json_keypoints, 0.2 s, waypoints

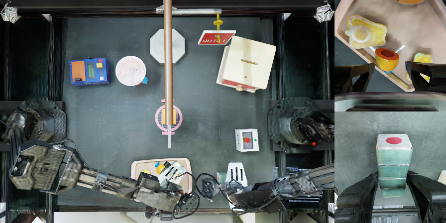R -192 -243 32, -1 -15 -99, 100 1 -1, 37. L -163 21 46, 9 12 -99, -76 65 1, 47. Camera 19 -3 861, 4 0 -100, 0 -100 0
{"right": {"points": [-191.6, -225.3, 151.0, -220.9, -243.0, 32.5, -163.7, -242.3, 32.0]}, "left": {"points": [-174.3, 7.1, 165.1, -188.8, 43.1, 46.8, -138.1, -0.1, 46.2]}}

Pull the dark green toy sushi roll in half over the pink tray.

{"right": {"points": [-184.3, -238.7, 174.2, -202.8, -240.7, 55.2, -182.9, -239.4, 53.8]}, "left": {"points": [-164.0, 20.4, 196.7, -196.0, 45.0, 76.8, -133.5, -4.8, 76.6]}}
